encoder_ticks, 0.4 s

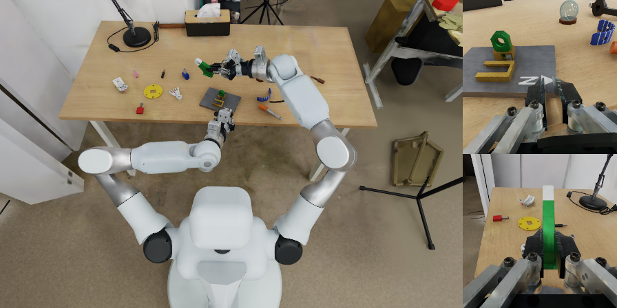R joints -105 -66 79 62 120 -11 -51, 630 66 183, 29 92 -27, 96 -27 11, 12. L joints 119 54 -115 -123 -139 5 -68, 535 -21 26, 90 -27 -35, -29 -96 0, 9. Camera -131 -18 877, 48 -1 -88, 0 -100 1
855,1298,2952,2750,3410,1924,1468,12,3406,2657,741,652,468,2100,1276,9

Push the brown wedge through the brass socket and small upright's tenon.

867,1294,2949,2812,3400,1865,1531,0,3406,2657,741,652,468,2100,1276,9
